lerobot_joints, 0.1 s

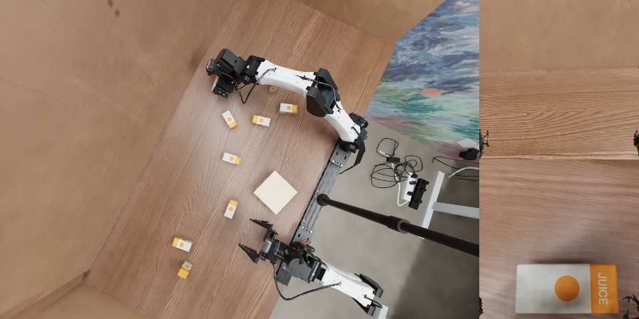R joints -1 143 123 -38 -5 -7, 620 -246 65, 56 9 -82, 14 -99 -1, 91. L joints 0 0 2 -5 0 1, 245 248 197, 100 -1 -6, -1 -100 -3, 91. Camera 366 72 964, 3 -6 -100, -90 -44 0
{"right_j1.pos": -0.7, "right_j2.pos": 143.3, "right_j3.pos": 123.3, "right_j4.pos": -38.1, "right_j5.pos": -5.3, "right_j6.pos": -6.6, "right_grip.pos": 100, "left_j1.pos": -0.5, "left_j2.pos": 0.0, "left_j3.pos": 2.2, "left_j4.pos": -5.1, "left_j5.pos": -0.5, "left_j6.pos": 1.3, "left_grip.pos": 100}

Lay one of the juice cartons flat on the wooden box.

{"right_j1.pos": -1.0, "right_j2.pos": 143.8, "right_j3.pos": 123.3, "right_j4.pos": -37.4, "right_j5.pos": -5.4, "right_j6.pos": -6.6, "right_grip.pos": 100, "left_j1.pos": -0.5, "left_j2.pos": 0.0, "left_j3.pos": 2.2, "left_j4.pos": -5.1, "left_j5.pos": -0.5, "left_j6.pos": 1.3, "left_grip.pos": 100}
